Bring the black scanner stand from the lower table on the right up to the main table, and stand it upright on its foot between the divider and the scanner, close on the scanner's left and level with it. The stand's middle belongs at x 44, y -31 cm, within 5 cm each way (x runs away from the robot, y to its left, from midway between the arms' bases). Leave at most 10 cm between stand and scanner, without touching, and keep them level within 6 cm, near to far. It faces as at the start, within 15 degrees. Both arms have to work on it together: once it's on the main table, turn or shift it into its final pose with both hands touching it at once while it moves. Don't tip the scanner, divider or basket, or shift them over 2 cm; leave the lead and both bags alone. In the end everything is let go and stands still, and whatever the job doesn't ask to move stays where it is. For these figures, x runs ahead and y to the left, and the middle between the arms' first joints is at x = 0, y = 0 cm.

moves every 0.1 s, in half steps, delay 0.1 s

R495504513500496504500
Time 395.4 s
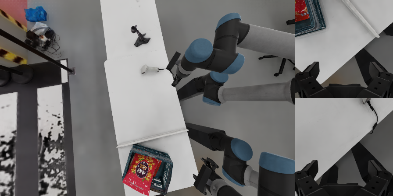C581 R545649303503600501553498585085 L566648177499600501552500586085

R492508526500490509500
R484516556500486515500
R477522574500484515500
R468532604499482518500
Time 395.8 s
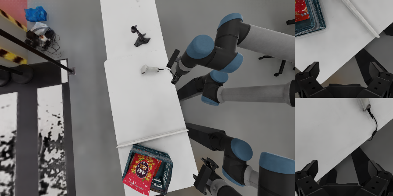C581 R542650309497600501548501588085 L566648177499600501552500586085

R464538620499480518500
R463542631499478522500
R460542630499478522500
R460542630500476524500
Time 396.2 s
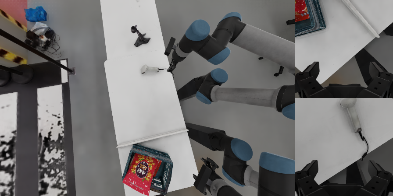C581 R535656330484599500536506593085 L566648177499600501552500586085

R460544630499476522500
R463544631500474524500
R462544629498474525500
R462544629499474527500
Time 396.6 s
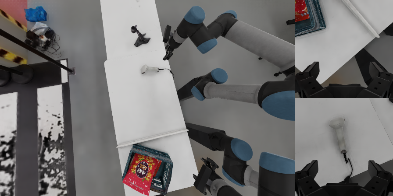C581 R528662354469595497519510598085 L566648177499600501552500586085

R459544628499474527500
R460542630499472527500
R458540631499472527500
R461538632499474527500
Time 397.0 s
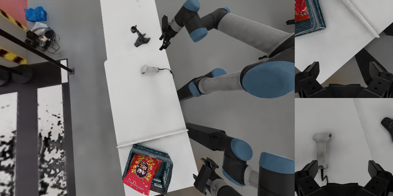C581 R520670378454588490501512599085 L566648177499600501552500586085

R458538631501474526500
R460538630500474524500
R458540631500474524500
R458542629499478522500
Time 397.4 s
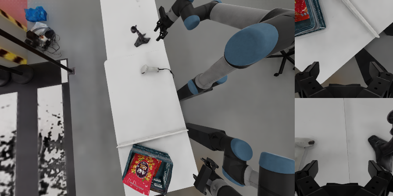C581 R513676401443580482482510598085 L566648177499600501552500586085

R458544629499478522500
R455548624498480521500
R453552624498480521500
R448560618499482518500
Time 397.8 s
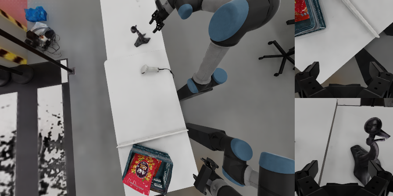C581 R505683424436572473468506595085 L566648177499600501552500586085

R447564616499484516500
R451564595499488512500
R455560580497492508500
R468546550
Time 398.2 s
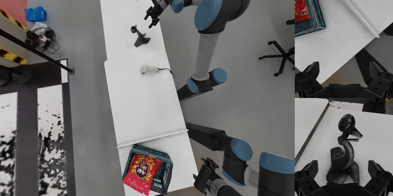C581 R495694444432565467459503591085 L566648177499600501552500586085

R475534536
R488518512
R493510503
R500504496
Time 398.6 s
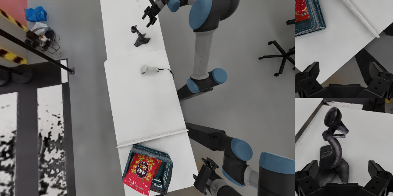C581 R491699451432565466458503591085 L566648177499600501552500586085

R500504496
R500504496
R500504496
R500504496
R499504498
R499502498
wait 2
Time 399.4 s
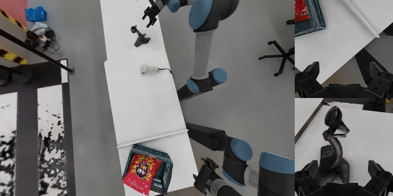C581 R491699450432564466458503591085 L566648177499600501552500586085

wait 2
R491506491500500500493
R485512482500500500493
R465532461501500502487
R450546448501498502493
R438558447500498500487
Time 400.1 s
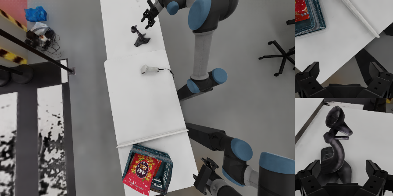C581 R487702446431564466458503591074 L566648177499600501552500586085

R441556457499498498493
R456546472499500498487
R469534481500500500493
R488518492500500500460
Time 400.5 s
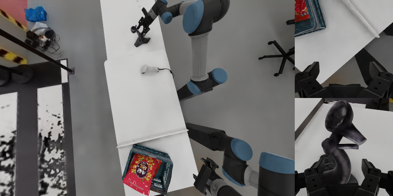C581 R478711439432564465457503590061 L566648177499600501552500586085

R495510498500500500460
R500502500500500500460
R501502502500500500461
R501502502500500500469
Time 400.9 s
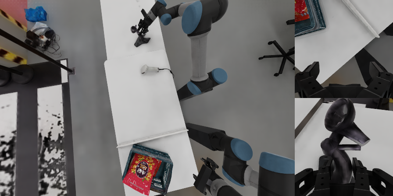C581 R476712438432564465457503590031 L566648177499600501552500586085

R501502502500500500469
R501502502500500500469
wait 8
R502488499
R501474497
R502440495
R502414495
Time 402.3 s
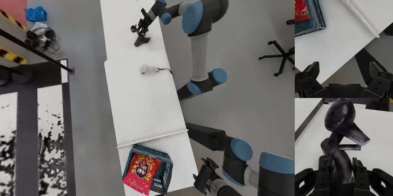C581 R477710438432564465457503590031 L566648177499600501552500586085

R502378486
R503362479
R508356455
R511364438
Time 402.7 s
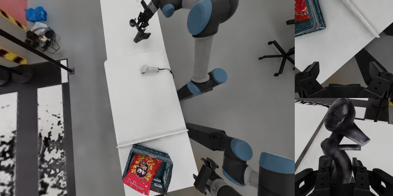C581 R477691435432564465457504590031 L566648177499600501552500586085

R518386408
R521402392
R526434369
R526452363503502501490
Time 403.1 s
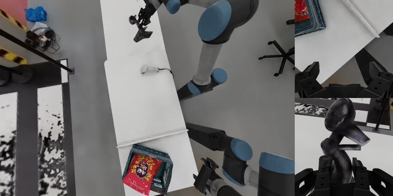C581 R481672419432564465457504590031 L566648177499600501552500586085

R528476358 L492500512504498500500
R528482358 L483500525510494502500
R529490357 L464498556517490503500
R529490355500502500490 L450496578520488504500
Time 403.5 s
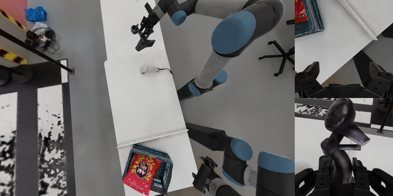C581 R486669394431564466458503591031 L565649180499600504550497587085

R529492355 L430496607521488503500
R527492356 L420496620522488505500
R528494358503502501490 L414494629524486504500
R529494357 L415494631527486505500
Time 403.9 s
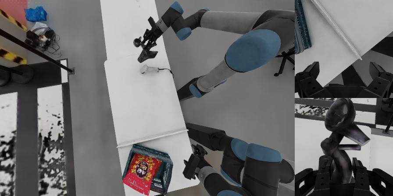C581 R491668369431564466459504591031 L553648198495598517543486589085

R529494357 L415494631527484505500
R529492357500502500490 L415496631527486505500
R529494357 L415500631527484505500
R531494356 L415504631528484505500
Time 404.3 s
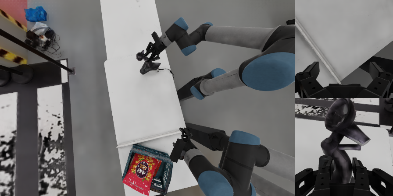C581 R496668344431565468460503592031 L538648221490594532535473590085

R529500357 L417514632528484505500
R529506357501502502490 L419520631527486505500
R529526361 L419530631525486506500
R529544366 L420534629524486504500
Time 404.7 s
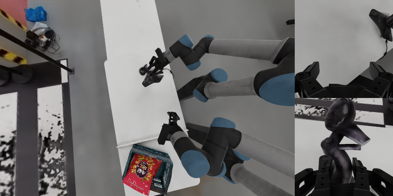C581 R501669318430564468461503592031 L523651244483587546528459587085

R523578391 L423544625523488503500
R519600410 L425550624521490503500
R512610449 L434552611517492503500
R508604470 L444548598514492502500
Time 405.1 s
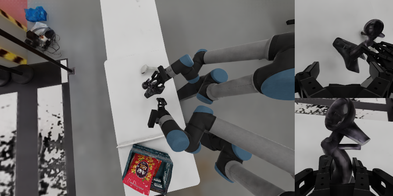C581 R505683300430564469461503592031 L509659266478579556522448582085

R503578492 L461536568507496501500
R504556494 L472526550
R501522497 L487510524
R503508497 L494504511
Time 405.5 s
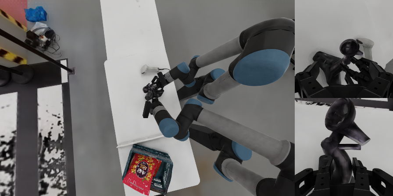C581 R505696298430564469461503592031 L503666277476577559520444581085

L499498503
L499498503
L499498503
L499498503
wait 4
R500504500 L497508508
R500510500 L494516511
R500516500 L486536526500500500494
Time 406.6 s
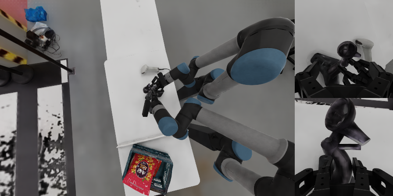C581 R506697297430564469461503592031 L502667279475577559521444581085

R500516500 L481550535500500500494
R500514500 L475568551500500500492
R500512500 L475576555
R500510500 L476570553500498500494
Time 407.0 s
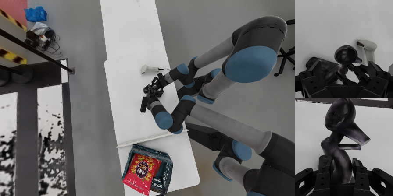C581 R505699297430564469461503592031 L499676286475577559521444580078

R500510500 L481558541
R500506500 L486538528500500500494
R500504500 L491528519
L496514511500500500460
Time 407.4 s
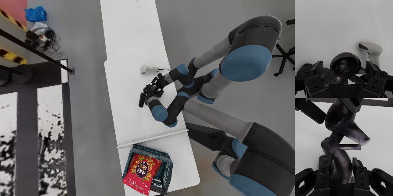C581 R505700297430564469461503592031 L495685293475577559521444581072

L500506504500500500460
L500500500500500500460
L500500500500500500460
L500502500500500500460
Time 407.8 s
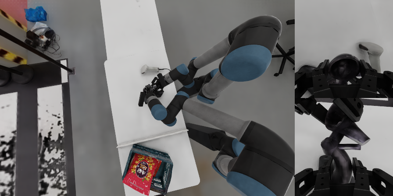C581 R505701297430564469461503592031 L495686294475576559521444580051

L500502500500500500460
L500500500500500500460
L501500497
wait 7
R499500498504502498490 L500502496504500498490
R500500496508502499490 L499502492508500499490
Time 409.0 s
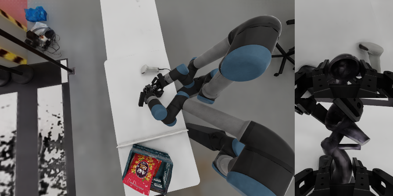C581 R506701297430564469461503592031 L495687293475576559521444580051

R500500496511502499490 L499502492510500498490
R500502500509500500490 L499504494510500498490
R501502511506500499490 L500504504506500499490
R502504519 L502506514
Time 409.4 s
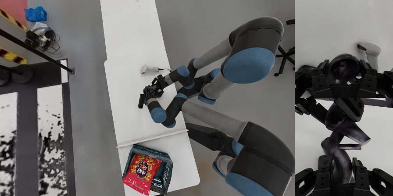C581 R505700297430566472462498592032 L495687292476574563520440578051

R505506535 L502506530
R506506543 L503508540
R508506551 L504508547
R508504551 L504508547
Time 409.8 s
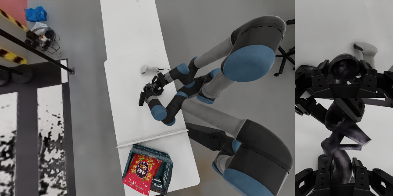C581 R506701302430566473461497592032 L496687298476573564521439576051

R508504547 L504508542
R506504543 L501508537
R506506532 L501508526
R504506524 L500508520
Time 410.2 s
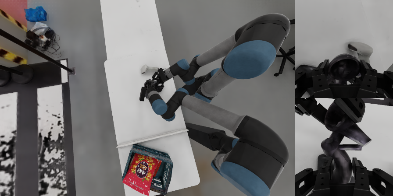C581 R507701309430566473461497592032 L497687305476572565521439576051

R505506515499502498490 L499508512497498499490
R505506511497502497490 L499508507
R503506507 L497508503
R502504505 L498508501
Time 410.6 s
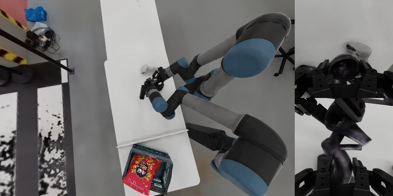C581 R507701311430566472461498592032 L497687307475573564520439577051

R502504505 L497508499
R502504505 L497508499
R502504505 L497508499
R502504505 L497508499
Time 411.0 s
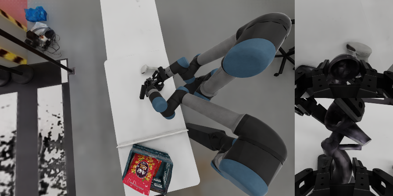C581 R507701311430566472461499592032 L497687307476573564520439577051

R502504505 L497508499
R502504505 L497508499
R502504505 L497508499
R502504505 L497508499
R502504505 L497508499
R502504505 L497508499
R502504505 L497508499
R502504505502502499526 L497508499497500499519
R502504505502502499526 L497508499497500499519
R502504505502502499526 L497508499497500499519
R503504503499500498518 L499506498498500501514
